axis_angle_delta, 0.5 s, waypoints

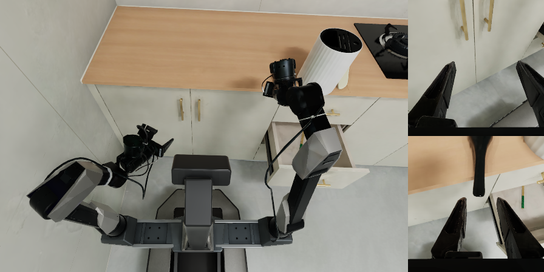R 406 -286 266, 74 -21 -64, -27 -96 -1, 39. L 296 143 112, 81 -48 -34, -51 -86 1, 74. Camera -165 0 836, 54 -2 -84, 0 -100 3

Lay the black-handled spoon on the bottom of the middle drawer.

right position: 3.2 -0.7 -2.5; rotation: 0.26 0.95 -0.15 1.1; gripper: 4.0
left position: 0.0 0.0 0.0; gripper: 7.5
